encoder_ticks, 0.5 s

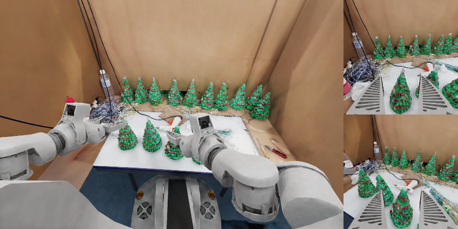R joints -107 -21 -28 -165 34 -69 -42, 155 -5 202, 83 31 -47, 35 -94 0, 95. L joints 126 30 -35 -154 -49 53 0, 207 272 202, 86 -22 -47, -25 -97 0, 94. Base. Camera -229 28 595, 77 0 -63, 0 -100 0
830,1810,1724,176,2437,1265,1572,95,3484,2384,1654,297,1489,2656,2048,94,0,0,2048

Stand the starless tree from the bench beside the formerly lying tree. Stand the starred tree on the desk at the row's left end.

done
